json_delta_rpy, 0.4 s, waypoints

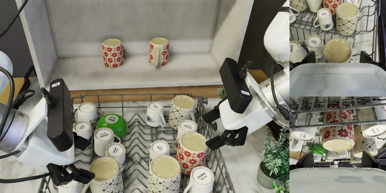R -170 -158 142, 12 70 -71, -98 18 0, 88. L -239 136 139, 12 -70 -71, -98 -17 0, 89. Camera -619 48 601, 80 -8 -59, -9 -100 1

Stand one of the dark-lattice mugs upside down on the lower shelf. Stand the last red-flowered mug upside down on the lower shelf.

{"right": {"position": {"x": 5.0, "y": 31.4, "z": -42.8}, "rotation": {"roll": -0.2, "pitch": -0.1, "yaw": 0.4}, "grip": 1.00}, "left": {"position": {"x": 6.5, "y": -31.8, "z": -43.3}}}
